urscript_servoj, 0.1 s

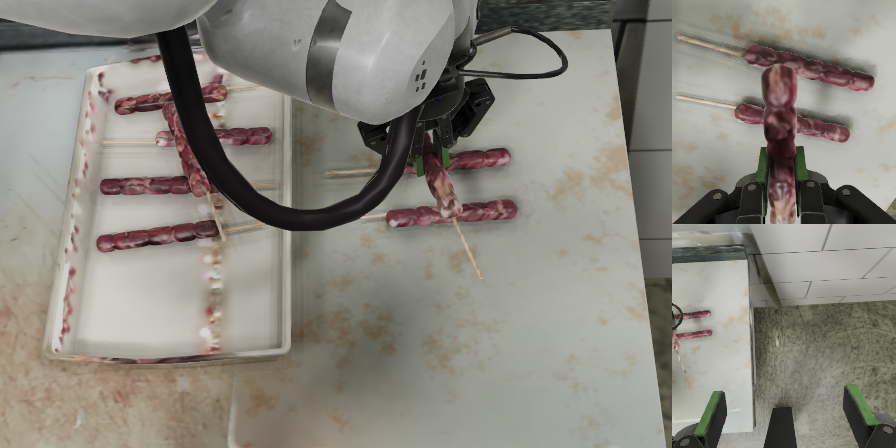R joints -3 -63 -8 -160 -3 126 -5, 350 -315 550, 48 1 -88, 0 -100 -1, 91. L joints -24 33 -1 -128 0 162 -44, 487 28 113, 1 -2 -100, 35 -94 2, 21. Camera -8 5 856, 48 14 -86, 6 -99 -12
servoj([-0.0445, -1.0968, -0.1391, -2.7894, -0.0567, 2.1938, -0.0797]) # right
rq_move(0) # right
servoj([-0.4205, 0.5704, -0.0168, -2.2324, 0.0046, 2.8215, -0.7640]) # left
rq_move(195) # left

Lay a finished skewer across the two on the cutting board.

servoj([-0.4485, 0.6837, -0.0333, -2.0680, 0.0607, 2.7468, -0.6894]) # left
rq_move(255) # left
